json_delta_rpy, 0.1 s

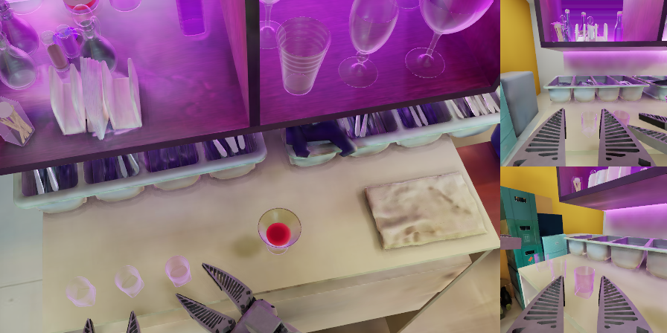R 371 127 59, 76 63 -16, 64 -77 0, 64. L 310 270 125, 98 -3 -17, -3 -100 0, 62. Camera 66 87 985, 50 -10 -86, -20 -98 0

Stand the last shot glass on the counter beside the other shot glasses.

{"right": {"position": {"x": -7.4, "y": -4.9, "z": 3.2}, "rotation": {"roll": -0.1, "pitch": 0.1, "yaw": 0.0}, "grip": 0.55}, "left": {"grip": 0.53}}
